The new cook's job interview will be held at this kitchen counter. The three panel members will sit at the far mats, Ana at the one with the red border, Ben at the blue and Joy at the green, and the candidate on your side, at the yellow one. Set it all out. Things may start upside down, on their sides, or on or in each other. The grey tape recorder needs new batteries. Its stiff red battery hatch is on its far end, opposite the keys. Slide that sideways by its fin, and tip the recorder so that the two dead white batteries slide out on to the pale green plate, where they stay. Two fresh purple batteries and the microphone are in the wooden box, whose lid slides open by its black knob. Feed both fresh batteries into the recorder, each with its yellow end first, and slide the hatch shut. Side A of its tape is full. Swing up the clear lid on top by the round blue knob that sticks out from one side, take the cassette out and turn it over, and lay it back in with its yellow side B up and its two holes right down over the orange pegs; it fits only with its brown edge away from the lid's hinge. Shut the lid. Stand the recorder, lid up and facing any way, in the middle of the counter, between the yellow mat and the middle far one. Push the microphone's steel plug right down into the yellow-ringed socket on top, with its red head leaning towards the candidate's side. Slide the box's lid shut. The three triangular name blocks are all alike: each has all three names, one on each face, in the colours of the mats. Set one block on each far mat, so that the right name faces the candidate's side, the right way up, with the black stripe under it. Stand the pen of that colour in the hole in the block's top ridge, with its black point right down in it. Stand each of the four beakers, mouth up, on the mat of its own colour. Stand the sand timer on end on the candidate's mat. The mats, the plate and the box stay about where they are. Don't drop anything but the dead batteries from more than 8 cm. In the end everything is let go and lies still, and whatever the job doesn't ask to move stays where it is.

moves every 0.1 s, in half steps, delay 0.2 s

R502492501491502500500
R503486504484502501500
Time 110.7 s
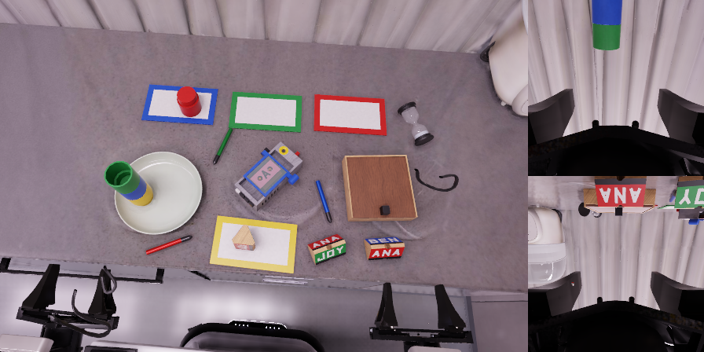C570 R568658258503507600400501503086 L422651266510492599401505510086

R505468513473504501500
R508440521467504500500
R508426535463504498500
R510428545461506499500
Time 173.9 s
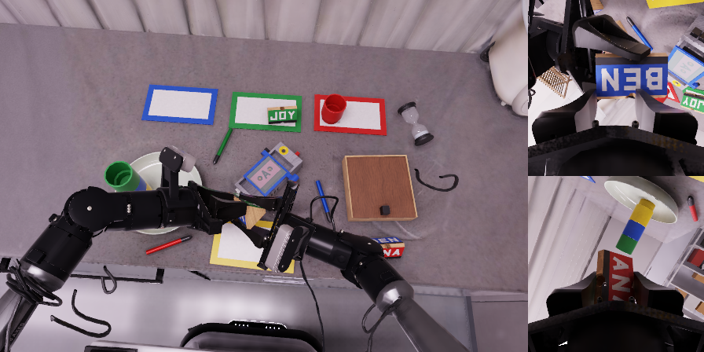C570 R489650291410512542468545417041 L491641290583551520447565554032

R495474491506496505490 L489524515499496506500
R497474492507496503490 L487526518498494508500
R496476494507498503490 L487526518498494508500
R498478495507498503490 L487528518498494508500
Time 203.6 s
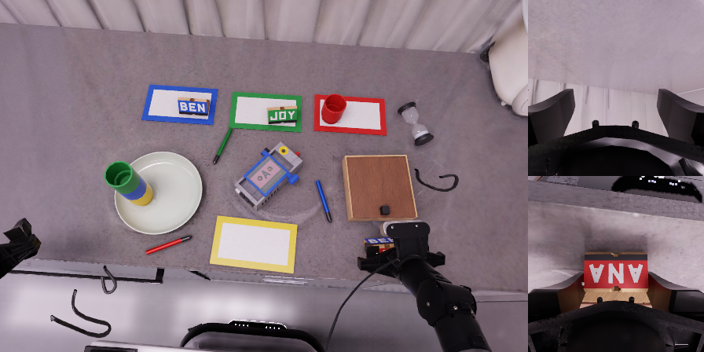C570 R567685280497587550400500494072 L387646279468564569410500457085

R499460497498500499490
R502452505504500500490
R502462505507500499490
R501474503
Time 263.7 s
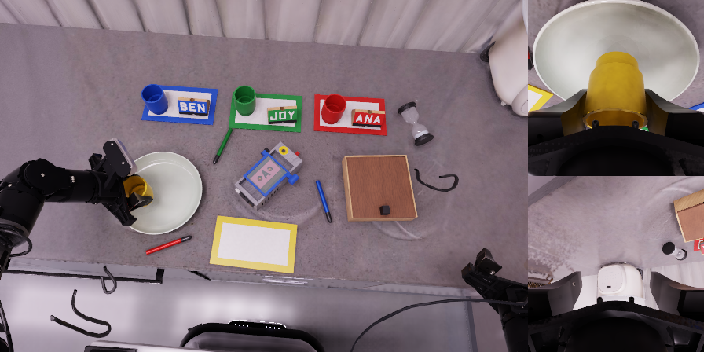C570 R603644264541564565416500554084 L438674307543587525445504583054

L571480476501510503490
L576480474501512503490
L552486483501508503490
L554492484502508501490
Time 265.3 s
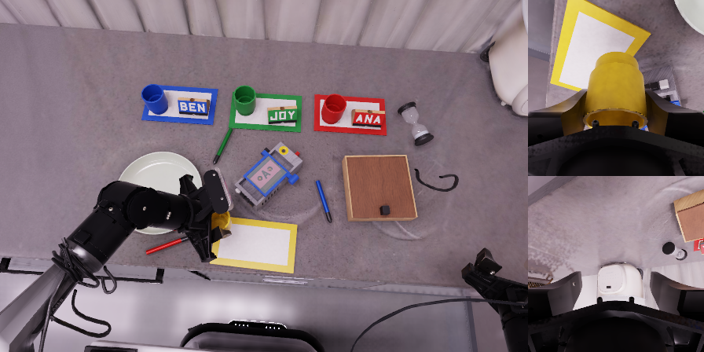C570 R603644264541564565416500554084 L482668288547588510468506594054

L569516495509510500490
L582518490509512500490
L563514499509508500490
L563518499512508499490
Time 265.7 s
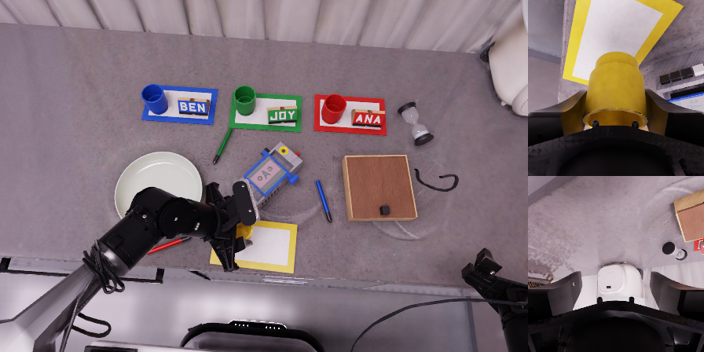C570 R603644264541564565416500554084 L493670284547588507474506596054

L561520498512510499490
L558518499512510499490
L547518500511508501490
L536518504511508501490
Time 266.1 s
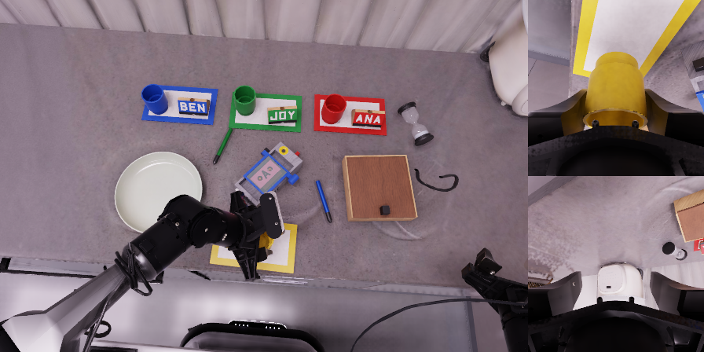C570 R603644264541564565416500554084 L503673280547588504481505598054

L524512509509504500490
L516504514510502498490
L508498520510500498490
L508496520511500496490
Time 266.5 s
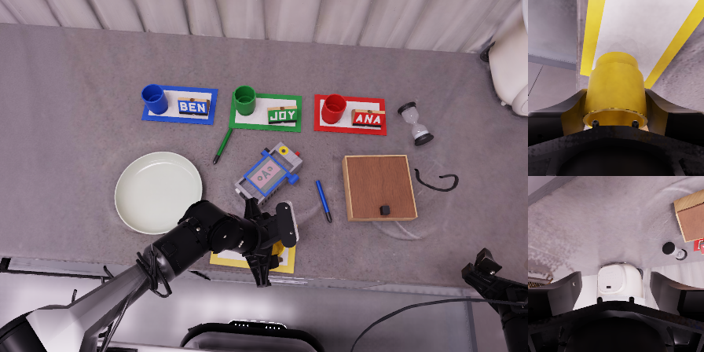C570 R603644264541564565416500554084 L508677278545589502485505599054

L508508520511500496490
L508516520511500496490
L508522517511500496490
L502526510507500499490
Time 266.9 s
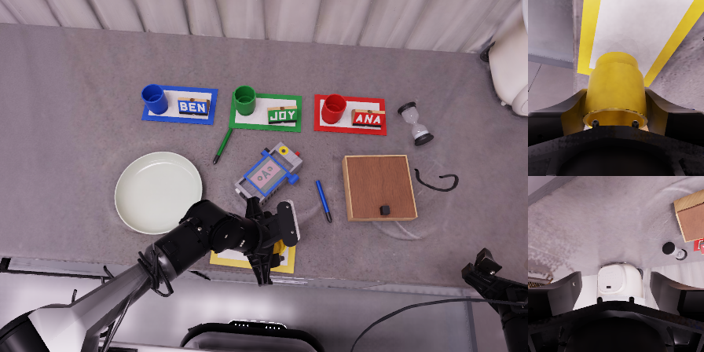C570 R603644264541564565416500554084 L509677279546589504485504599054

L501524507
L502518505
L503514504
L503514504
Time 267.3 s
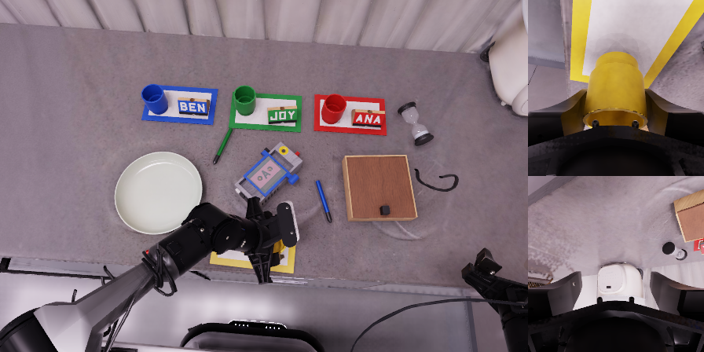C570 R603644264541564565416500554084 L509680280546589505485502599054

L503514504503500499490
L503516504
L500512504
L500508504
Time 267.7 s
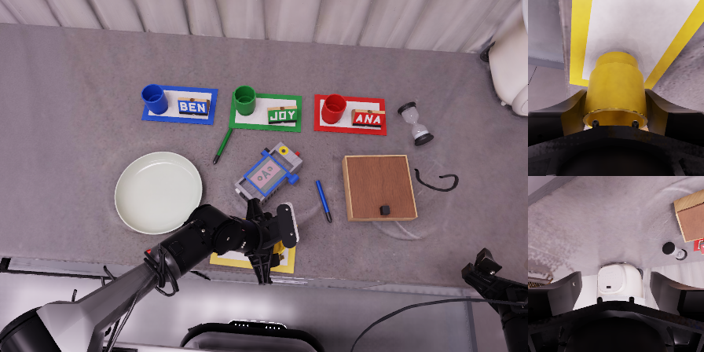C570 R603644264541564565416500554084 L509682280546589505485502599054

L502504505
L502504505
L502504505
L500504504
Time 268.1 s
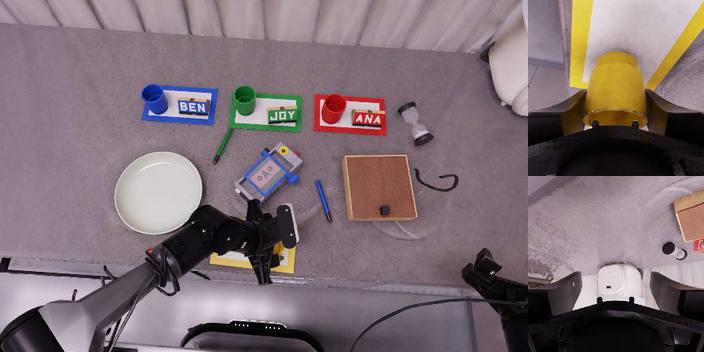C570 R603644264541564565416500554084 L509683280546589505485502599054

hold
hold
hold
hold
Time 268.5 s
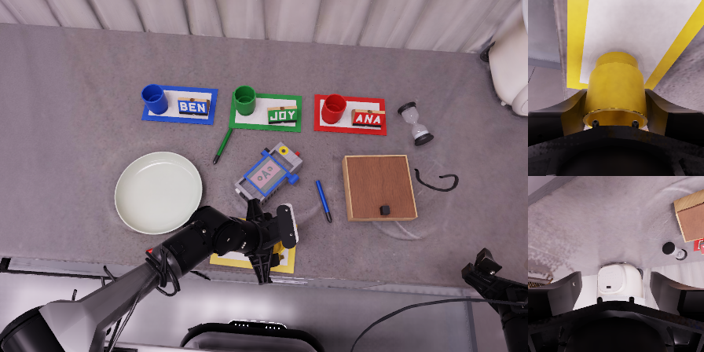C570 R603644264541564565416500554084 L509683280547588506485501599054

L500500500500500500528
L500500500499500502527
L500500500499500502522
hold
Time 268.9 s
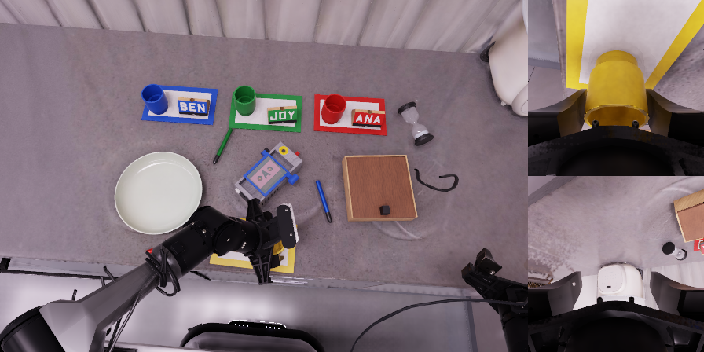C570 R603644264541564565416500554084 L509683280547588506485501599067

hold
hold
hold
L495490497
L490484493496500503500
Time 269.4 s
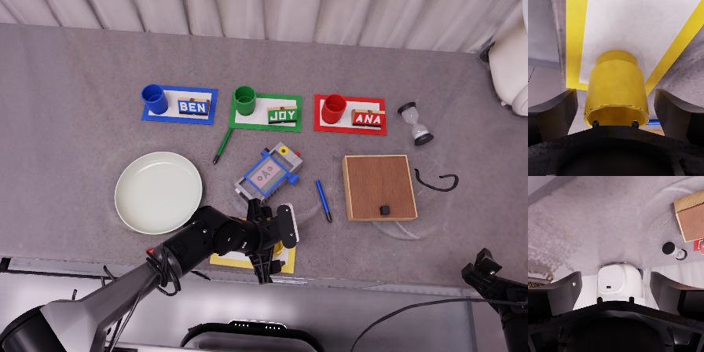C570 R603644264541564565416500554084 L509683280547588506485501599079

L485474490
L479462492497502501500
L474448494
L469442494
